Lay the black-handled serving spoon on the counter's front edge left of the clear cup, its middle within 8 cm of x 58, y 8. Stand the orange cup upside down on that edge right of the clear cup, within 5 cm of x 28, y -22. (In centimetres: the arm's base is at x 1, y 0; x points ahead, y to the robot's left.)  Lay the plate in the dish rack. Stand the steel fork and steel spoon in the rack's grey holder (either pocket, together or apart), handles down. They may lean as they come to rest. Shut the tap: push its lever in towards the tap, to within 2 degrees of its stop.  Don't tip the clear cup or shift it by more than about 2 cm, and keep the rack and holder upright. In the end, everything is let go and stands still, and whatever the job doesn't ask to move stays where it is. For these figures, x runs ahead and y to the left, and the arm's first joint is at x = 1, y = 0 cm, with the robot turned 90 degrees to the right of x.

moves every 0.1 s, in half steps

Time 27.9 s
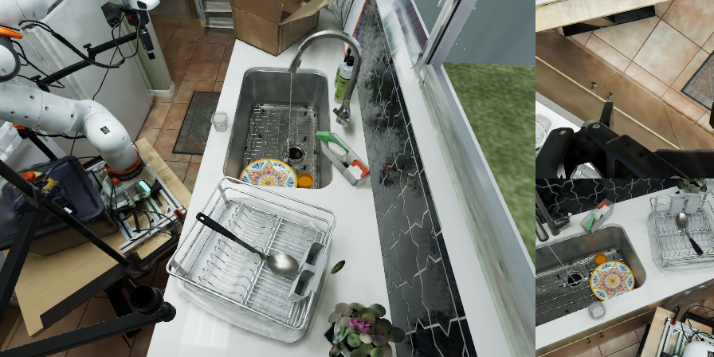C555 R383654504498600492452506588087e327592404

R531502488503502499460
R563504477505502496460
R605506460509504493464
R636506448511504490474
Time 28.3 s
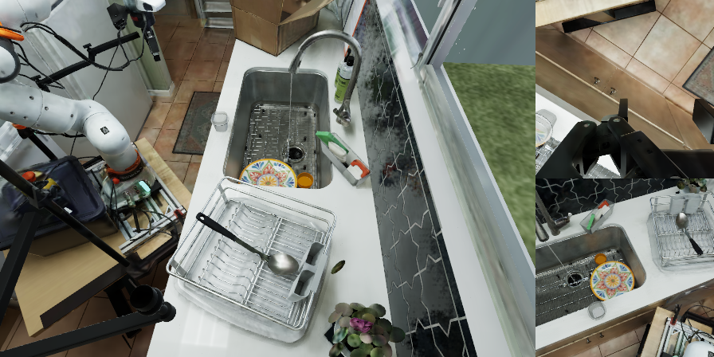C555 R391654501499600494454504589058e328592404

R648508439511504490485
R650508436512504488495
R649508438510504487500
R647508441510504487500
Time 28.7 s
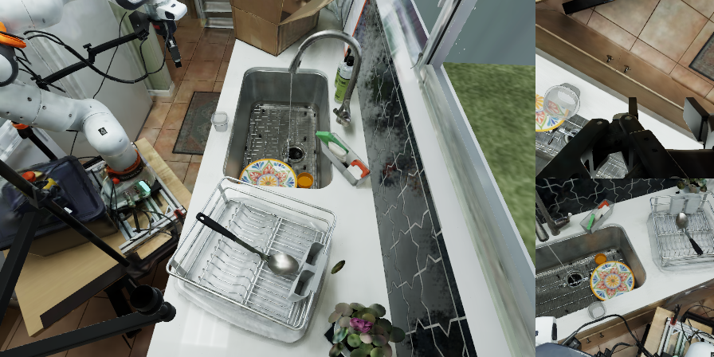C555 R411655493502600500457501590048e329591404

R647510441510502487500
R649510442509502489500
R649510442509502489500
R650510443509504489500
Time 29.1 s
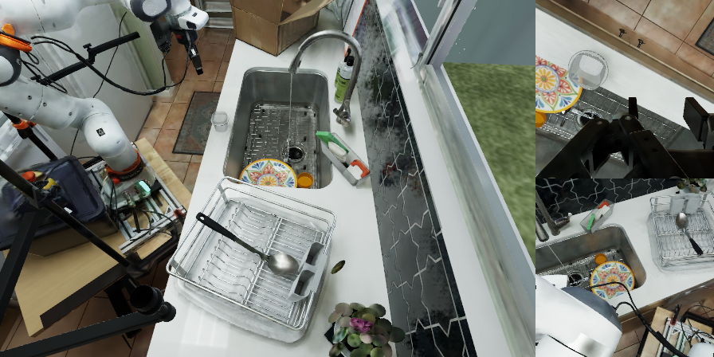C555 R435656483508599507460497592048e333589407

R652506444507504488500
R655502443507504488500
R657500445507504488500
R658500446507502488500
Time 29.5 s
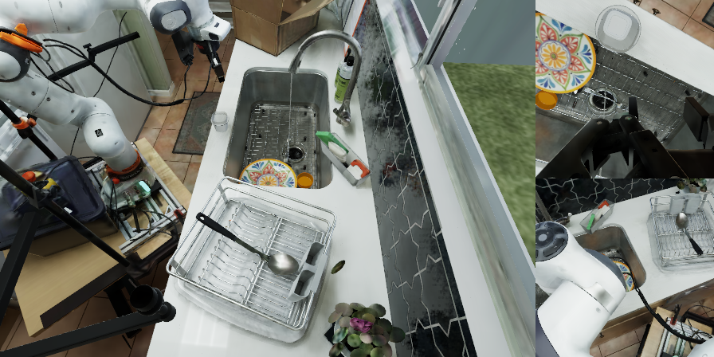C555 R456658475513598512463493593048e341587411

R661500445506502490500
R661500445506504490500
R662500448508504491500
R661500449508504491500
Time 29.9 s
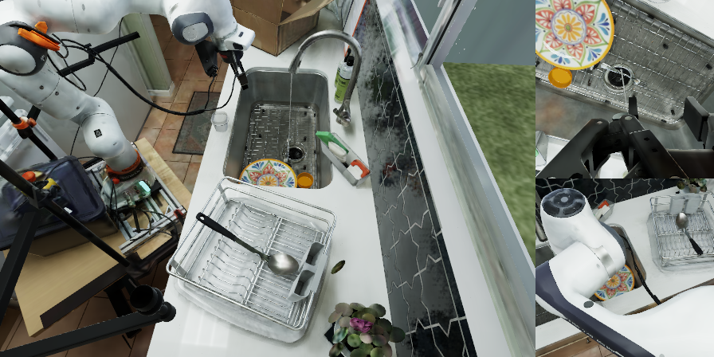C555 R478659466519597515465492593048e352585415

R662500450511504490500
R662500450511504490500
R664500451511504490500
R665500450511504490500
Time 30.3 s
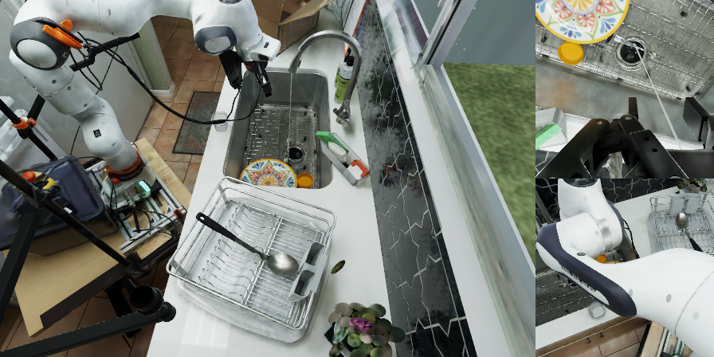C555 R499660457523595520468488594048e366585421

R668498449511504490500
R668498449511502490500
R669498447509502489500
R672500447509502489500
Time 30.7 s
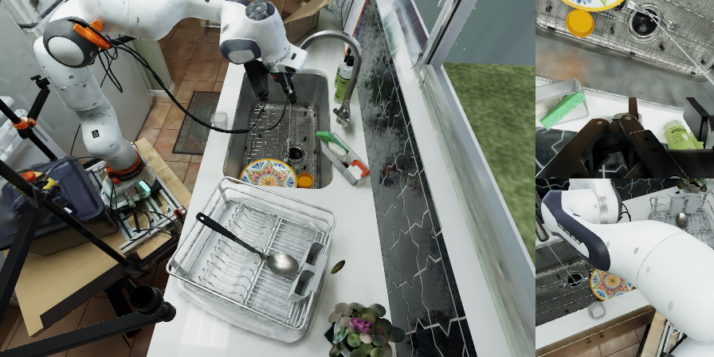C555 R520661449528593525470484594048e382589426

R666500448509504489500
R660500451508502491500
R643500460507502492500
R627500467508500495500
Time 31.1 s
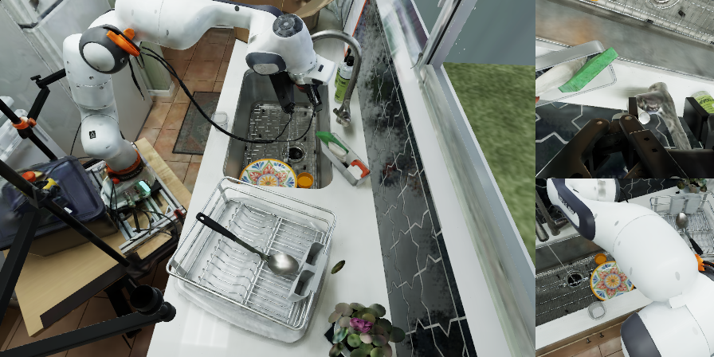C555 R541662441534590527473482594048e399597429

R603506487507498497500
R585512502507496497500
R565520520504496498500
R550524533
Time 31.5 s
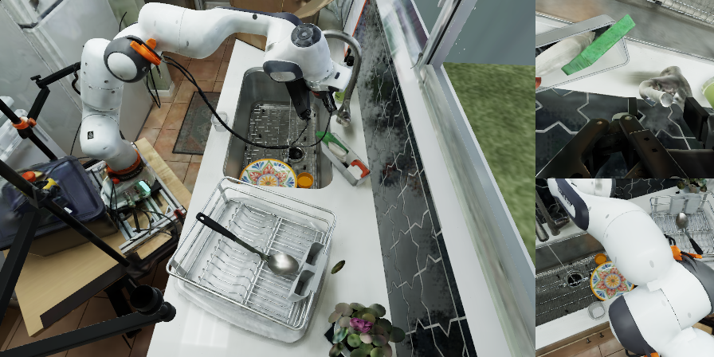C555 R553666440535589528473481594048e409605430

R537522536
R531520537
R528516531
R526514527
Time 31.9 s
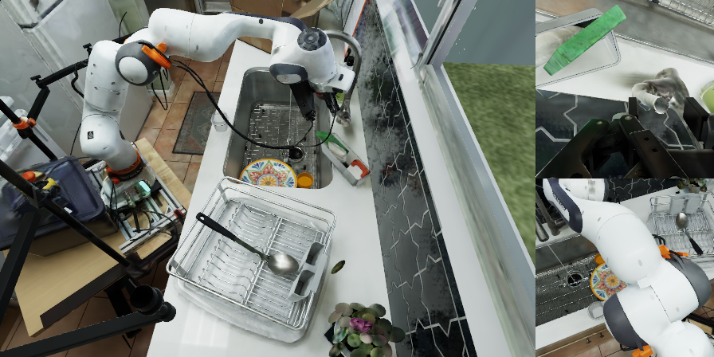C555 R555671445534589529471481594048e413609432

R521506520
R519498511
R516492508505504496500
R516488505505504496500
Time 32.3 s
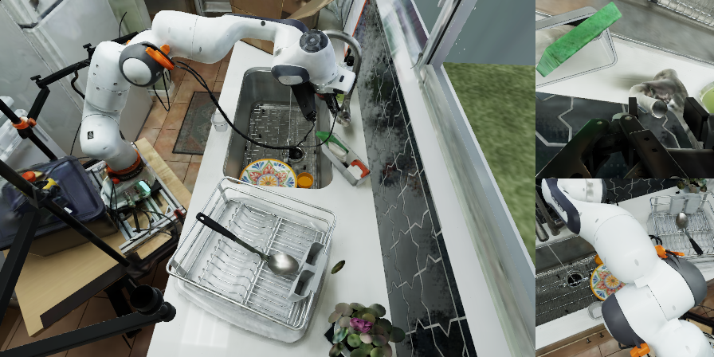C555 R556673447534589529471480594048e414610432

R514488504
R514488504
R512490503
R512490503
R512490503
R512490503
R512490503
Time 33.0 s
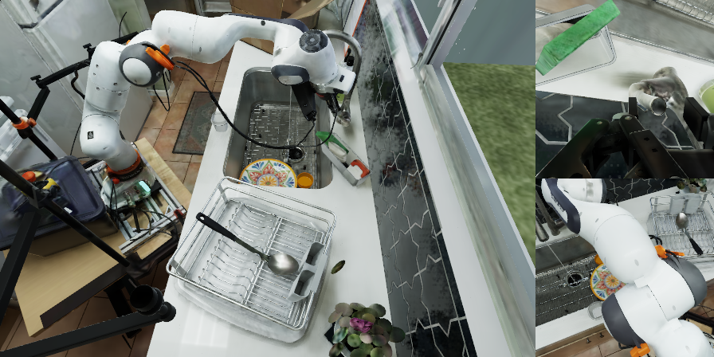C555 R557672447534589530471480594048e414610432

R511492502
R508494502
R506498501
hold
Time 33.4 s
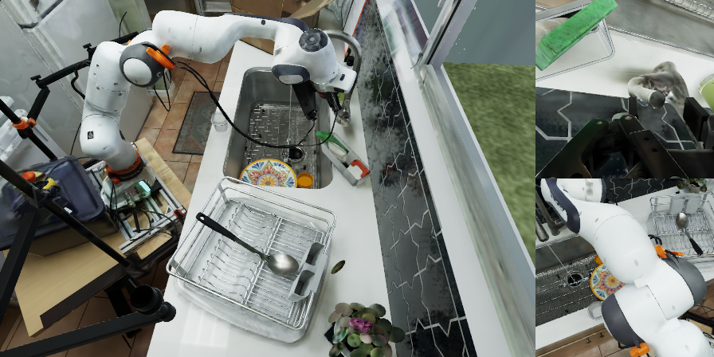C555 R558671448536588530472479594048e414610432

hold
hold
hold
hold
hold
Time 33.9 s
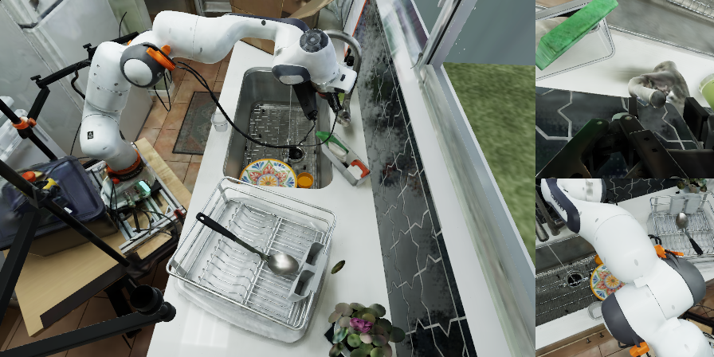C555 R558671448536588530472479594048e415611432

R506516506
R511530513
R511530513
R510530518
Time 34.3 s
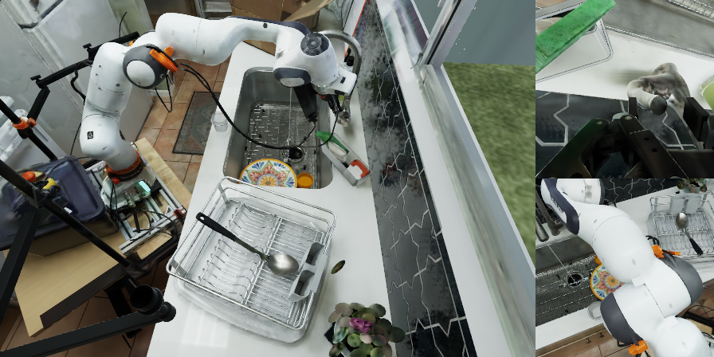C555 R559675449535588531472479594048e416612433

R509524520
R505514515
R500506516
R496498519
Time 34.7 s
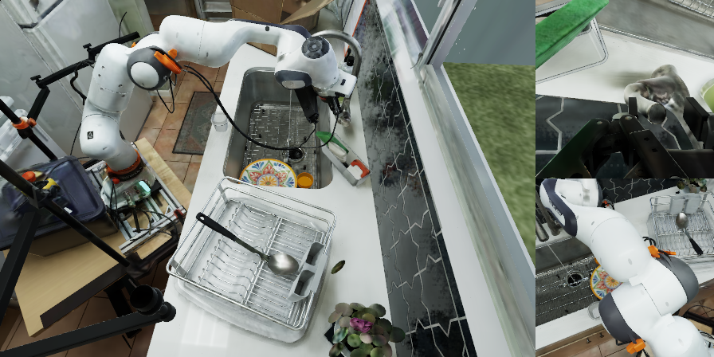C555 R560677451536588531472478594048e417613433

R493496519
R489496522
R488496521
R485496521
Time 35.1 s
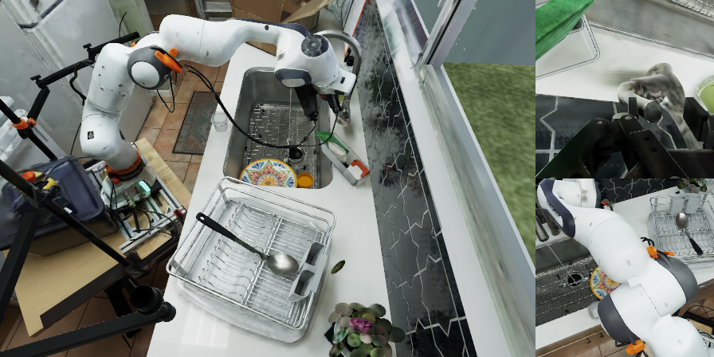C555 R560677454536588531472478593048e417613434

R484496519
R485496514
R483498509
R483498509
R483498509
R483498509
R483498509
R483498509
R483498509
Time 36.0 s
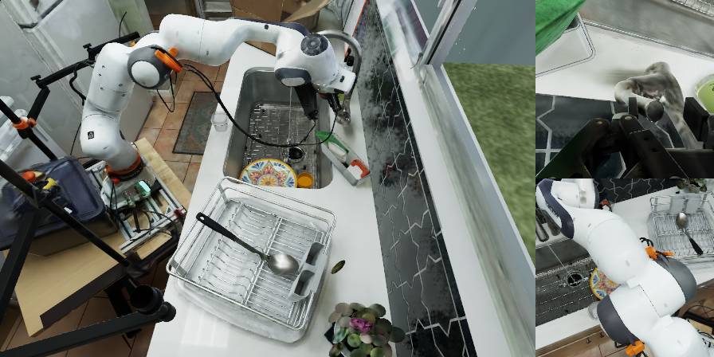C555 R560677455536588531472478594048e416613434

R483498509
R483498509
R486496508
R486496508
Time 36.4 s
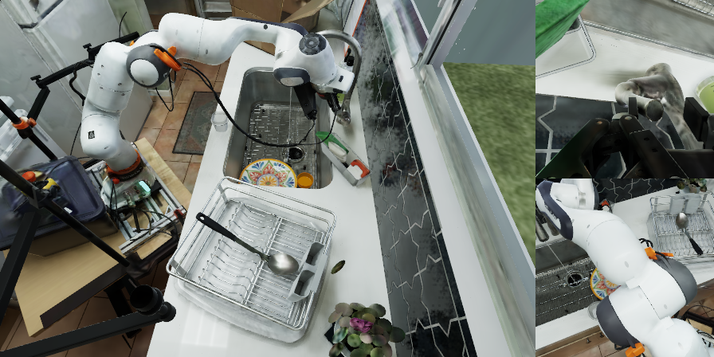C555 R560677455537588530472480594048e416612435

R488494509
R488494509
R491494495
R492494481
R488476469
R481460458
R471440448
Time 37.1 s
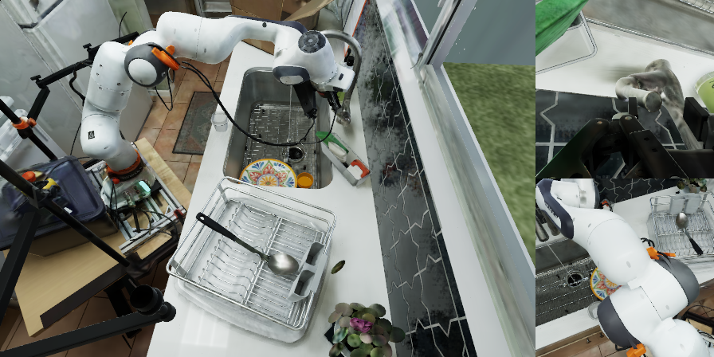C555 R559674453538587530473479594048e415611434

R460426439499498506500
R439434419498500511500
R424448401495504516500
R407474379494510522500
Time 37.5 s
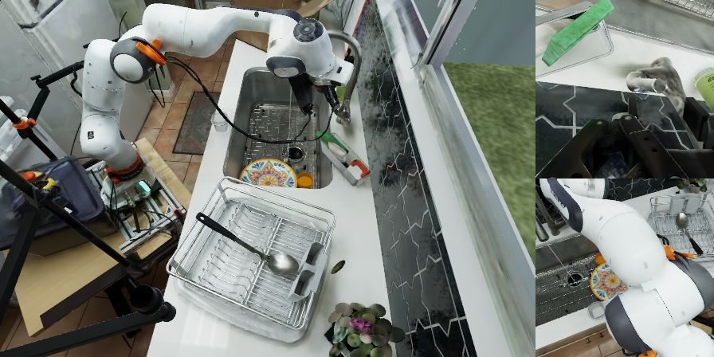C555 R553663444536589529475479594048e409605431

R396492366494514526500
R390502360495518527500
R388504361495518527500
R387502362495520527500
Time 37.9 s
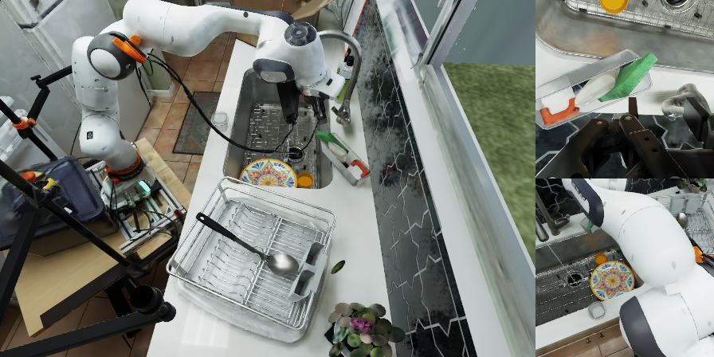C555 R540663425528593524486480597048e402599426

R386500364497520528500
R387498365497520528500
R387496365495520527500
R390496364495520527500
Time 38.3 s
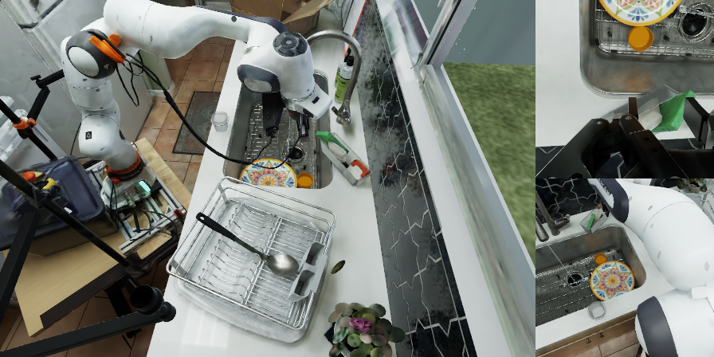C555 R525663405518596519498481598048e396595422

R391494367495520527500
R391494367495520527500
R393496366495520527500
R393498366495520527500
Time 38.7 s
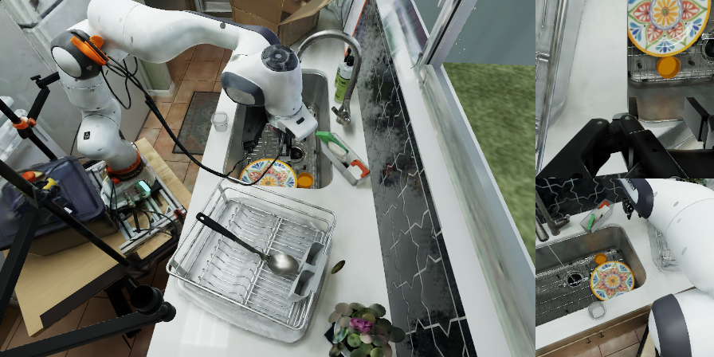C555 R510663386508598516511483598048e392593418

R396502366495520527500
R398506367495520527500
R400508368495520527500
R402512372494520526500
